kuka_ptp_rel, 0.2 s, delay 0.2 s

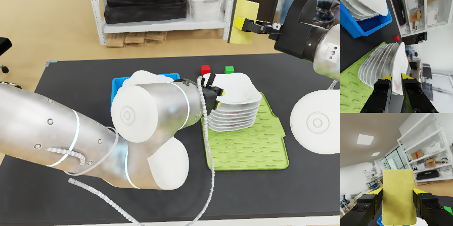R joints 24 -36 -3 120 -11 125 -8, 708 -159 347, 76 64 -10, 56 -72 -41, 56. L joints -26 -71 18 101 -1 119 -57, 666 -101 149, 66 -53 -52, 39 -36 85, 17. Camera 91 32 686, 70 0 -71, -3 -100 -3

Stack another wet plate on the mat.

R: GRIP(15.3)
L: PTP_REL {A1 -0.49, A2 3.00, A3 0.33, A4 4.83, A5 0.67, A6 2.01, A7 -0.32}
L: GRIP(16.3)
